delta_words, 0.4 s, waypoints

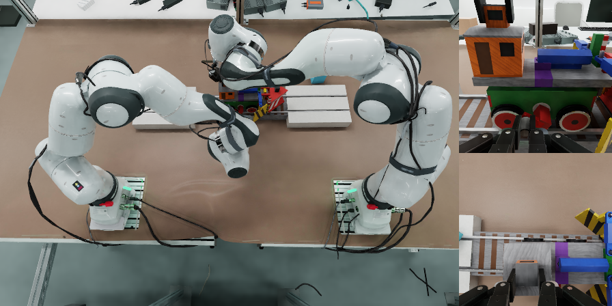R -29 931 667, 1 99 14, 100 -1 3, 29. L 8 1047 588, -1 42 91, 100 0 1, 13. Camera 1157, -2 93 36, 100 2 0

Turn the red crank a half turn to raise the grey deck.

R left 1 away 2 tipaway 0 close 1 L right 2 down 3 away 1 tipaway 0 close 13
